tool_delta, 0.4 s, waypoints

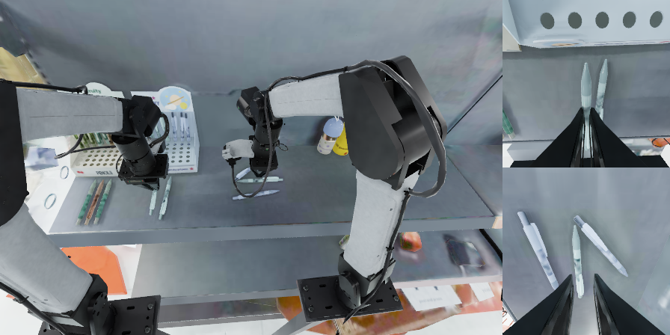R 48 524 422, -6 100 7, -10 -7 99, 27. L -225 521 356, 1 100 6, 100 -1 8, 9. Camera 565, 4 77 63, 100 -5 0

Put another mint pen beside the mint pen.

R497492532509496500501 L499497527501493500491
